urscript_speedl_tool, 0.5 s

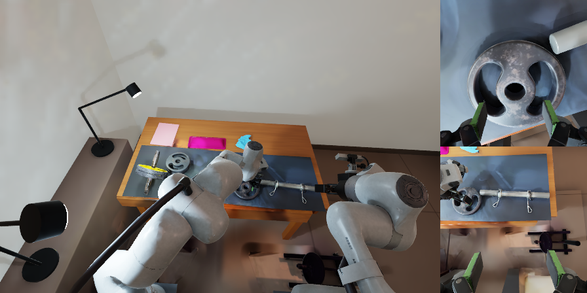R 421 693 395, 1 86 51, 100 2 -4, 87. L 172 1049 613, 0 100 0, 89 0 -45, 78. Camera 1097, 2 76 65, 100 -3 0

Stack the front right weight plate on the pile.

speedl(in_tool([0.000, 0.000, 0.000, 0.00, 0.00, 0.00]), a=5) # right
rq_move(1) # right
speedl(in_tool([0.001, 0.000, 0.000, 0.00, 0.00, 0.00]), a=5) # left
rq_move(28) # left
